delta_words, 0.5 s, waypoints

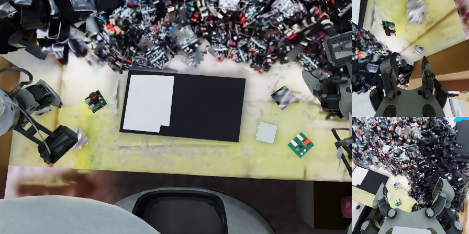R 147 740 191, -20 60 77, 96 -2 27, 121. L -411 852 150, 2 97 22, -76 16 -63, 59. Camera 942, -16 98 14, 99 16 0

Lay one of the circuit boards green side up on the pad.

L left 37 down 25 away 12 tipnear 3 cw 10 tipleft 10 close 1
